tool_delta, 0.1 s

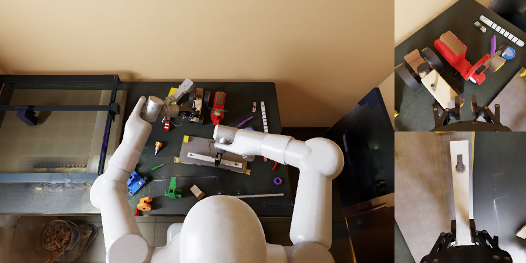R 89 1139 386, -6 100 -6, -20 -7 -98, 20. L -11 1029 582, 63 68 37, 63 -18 -75, 17. Camera 1191, 0 91 42, 100 0 0

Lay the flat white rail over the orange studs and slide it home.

R502498505503504497480 L500500500500500500501
